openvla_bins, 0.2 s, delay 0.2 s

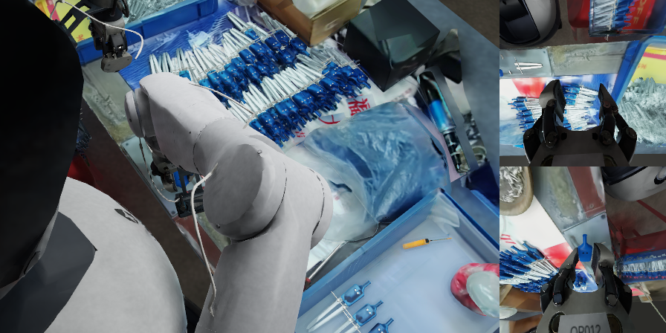R -134 23 1004, 0 47 88, -96 26 -14, 24. L -284 -218 1030, -21 58 78, -58 -72 38, 63. Camera 949, 0 -47 -88

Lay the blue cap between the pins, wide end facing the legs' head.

125 128 131 127 113 101 0 128 128 128 128 128 128 127
